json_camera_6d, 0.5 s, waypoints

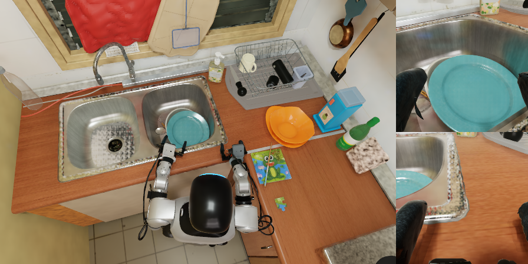R 151 52 1086, -17 -77 62, 98 -12 12, 78. L -104 36 1074, 25 -81 53, 96 27 -4, 78. Camera 1010, 2 -47 -88
{"right": {"position": [0.151, 0.052, 1.086], "rotation": [0.018, -0.627, -0.778, 0.985, -0.123, 0.121], "gripper": 0.078}, "left": {"position": [-0.104, 0.036, 1.074], "rotation": [0.113, -0.519, -0.848, 0.961, 0.274, -0.040], "gripper": 0.078}}

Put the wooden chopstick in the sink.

{"right": {"position": [0.193, 0.067, 1.063], "rotation": [0.152, -0.588, -0.795, 0.984, 0.012, 0.179], "gripper": 0.030}, "left": {"position": [-0.104, 0.036, 1.074], "rotation": [0.113, -0.519, -0.848, 0.961, 0.274, -0.040], "gripper": 0.078}}
